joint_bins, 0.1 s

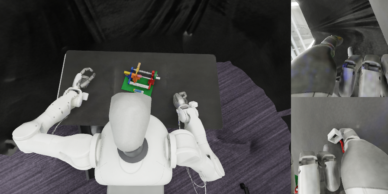R joints -23 -37 90 116 134 -1 21, 361 -332 43, 60 -53 -60, -66 -75 0, 44, tips -43 -72 199, -39 -125 198, -17 -77 100, 3 -78 93, 23 -84 83. L joints 63 -78 -2 100 -21 -22 19, 490 276 185, 52 -84 -18, 77 54 -34, 25, tips -44 77 197, -42 110 197, -20 75 101, 1 77 96, 18 80 85. Camera -9 -42 1240, 30 -2 -95, -2 -100 1

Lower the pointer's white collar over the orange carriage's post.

129 133 129 127 124 126 131 122 128 128 128 128 128 128 128 128 128 128 128 128 128 128 128 128 128 128 128 128 128 128 74 128 128 128 128 129 128 128 128 128 128 128 128 128 128 128
